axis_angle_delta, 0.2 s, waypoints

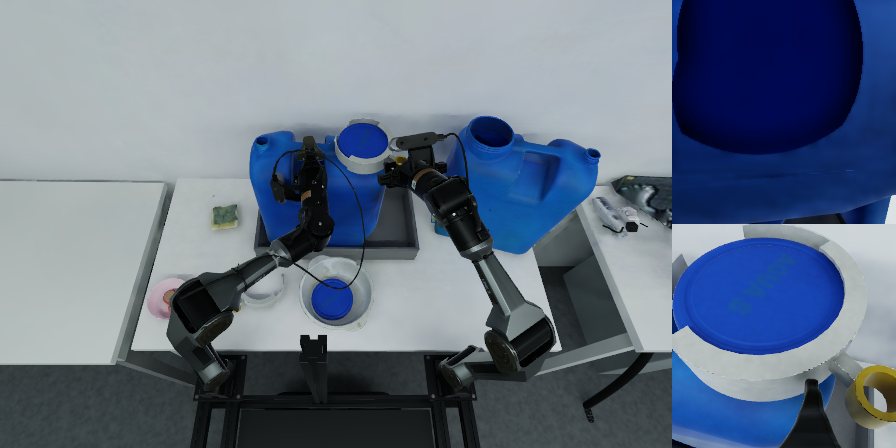R 381 -134 393, 80 20 -57, 24 -97 0, 54. L 437 71 373, 99 12 -1, 1 1 100, 55. Camera -129 21 996, 51 -2 -86, 0 -100 2

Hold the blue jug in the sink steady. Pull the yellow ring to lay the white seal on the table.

right position: 0.4 -0.2 -0.2; rotation: 0.12 0.26 -0.96 0.8; gripper: 5.4
left position: 0.2 0.2 0.2; rotation: 0.02 0.58 -0.81 0.5; gripper: 1.5
